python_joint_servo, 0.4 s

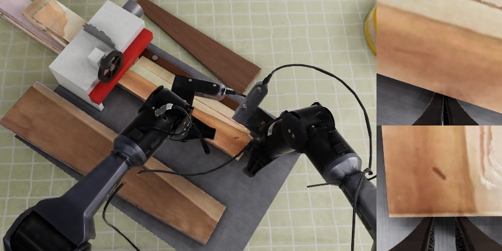R joints 21 103 -77 10 57 -37, 350 -120 111, 14 23 -96, 82 -58 -2, 14. L joints -38 119 -105 5 67 -23, 390 26 111, 21 -8 -97, -27 -96 2, 0. Camera 88 11 934, 36 0 -93, 0 -100 0
right.servo_j([0.368, 1.791, -1.343, 0.173, 0.989, -0.643])
right.gripper.move(0.014)
left.servo_j([-0.670, 2.073, -1.828, 0.082, 1.163, -0.407])
left.gripper.move(0.000)

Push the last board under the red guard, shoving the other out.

right.servo_j([0.422, 1.892, -1.494, 0.173, 0.986, -0.568])
left.servo_j([-0.597, 2.055, -1.809, 0.082, 1.131, -0.340])
